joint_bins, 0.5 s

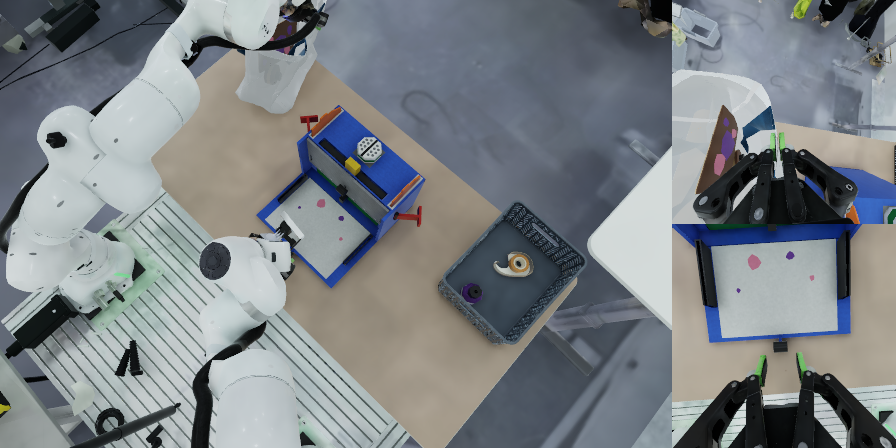R joints 54 1 2 -135 -29 143 79, 349 15 64, 38 -1 -93, -2 -100 0, 44. L joints -44 39 57 -76 -42 128 -1, 818 333 242, 50 -3 -86, 21 -97 16, 5. Camera 255 -259 1183, 21 20 -96, 68 -73 0

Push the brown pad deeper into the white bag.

128 128 128 128 128 128 128 142 110 92 126 83 129 140 175 0
